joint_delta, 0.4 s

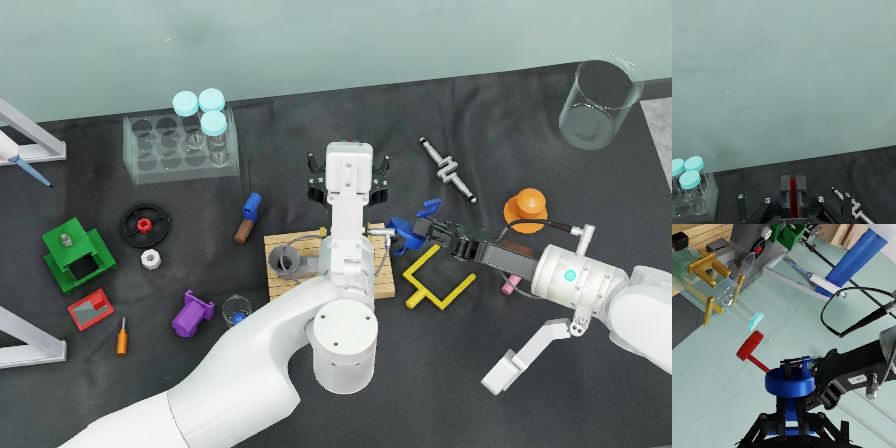R joints 61 63 -85 -103 -61 -7 -15, 489 -78 229, 55 82 -18, -44 46 77, 10. L joints -48 22 66 -102 -67 16 64, 576 2 261, 97 -13 -21, -13 -99 -1, 6. Camera 86 69 1083, 44 -5 -90, -11 -99 0

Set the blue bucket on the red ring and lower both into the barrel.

R534479490511395463490490 L500500500500500500500494
